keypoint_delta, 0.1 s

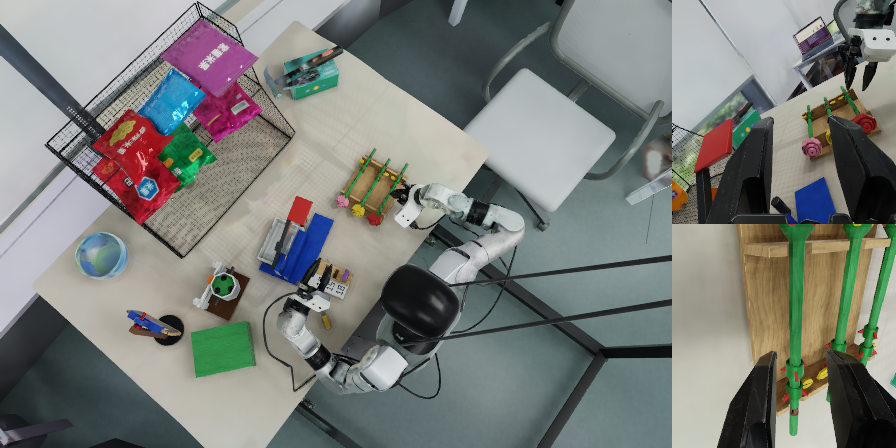R 178 1254 454, -49 82 29, -70 -57 42, 27. L -25 1133 227, 48 -10 87, 76 54 -36, 30. Camera 1331, 0 96 28, 100 0 0

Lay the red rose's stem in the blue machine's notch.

R501501499497499500503505497 L512501525526504476542504482
